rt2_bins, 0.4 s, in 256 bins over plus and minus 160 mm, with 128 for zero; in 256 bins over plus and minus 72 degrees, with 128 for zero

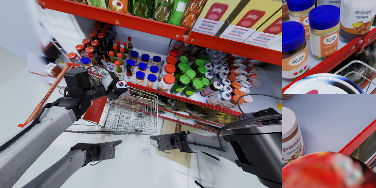R 58 -673 175, 35 -80 -49, -91 -40 0, 72. L 300 52 184, 44 -82 -37, -88 -47 0, 56. Camera 57 1 555, 44 -10 -89, -12 -99 6

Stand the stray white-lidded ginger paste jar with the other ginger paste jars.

0 107 52 128 130 128 130 176 117 101 136 128 125 99 215
